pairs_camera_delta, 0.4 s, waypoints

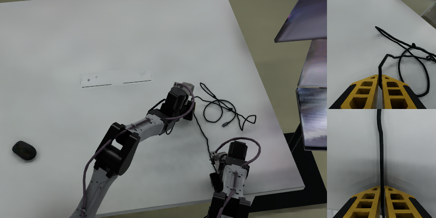R 202 263 1414, -7 36 93, 97 -19 15, 3. L 102 -20 1570, 48 -25 84, 87 23 -43, 3. Camera 1326, 0 -57 -82

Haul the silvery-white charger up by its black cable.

R: position x=+3 y=-3 z=-5 rotation rx=+0.6 ry=+2.3 rz=+0.1 grip=-3 | L: position x=+0 y=+0 z=+0 rotation rx=+0.0 ry=+0.0 rz=+0.1 grip=+39
